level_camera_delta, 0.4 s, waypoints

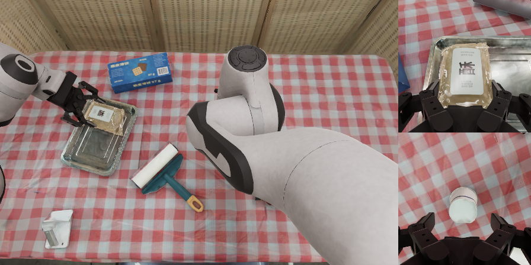R 88 737 298, 0 100 0, -43 1 -90, 84. L -328 825 374, 63 75 -19, -29 0 -96, 71. Camera 860, 0 94 35, 100 -1 0

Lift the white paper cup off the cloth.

R498539502499500500492 L481462505500500500514
